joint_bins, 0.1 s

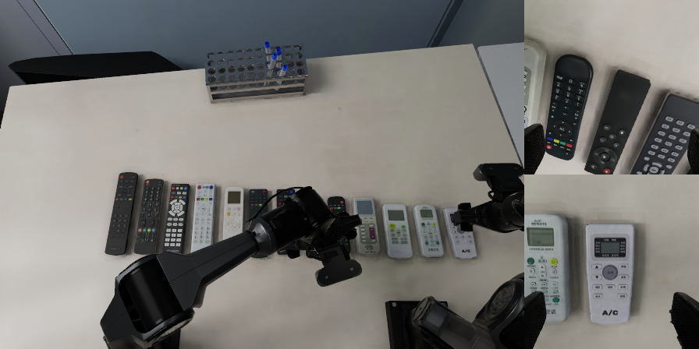R joints -34 81 -44 7 51 -45, 198 -434 111, 17 -1 -98, -8 -100 0, 89. L joints -57 112 -89 -4 66 105, 181 -91 110, 5 -10 -99, -21 97 -11, 90. Camera 5 12 886, 40 0 -92, -7 -100 -4

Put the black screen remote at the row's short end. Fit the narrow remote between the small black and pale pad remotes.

done
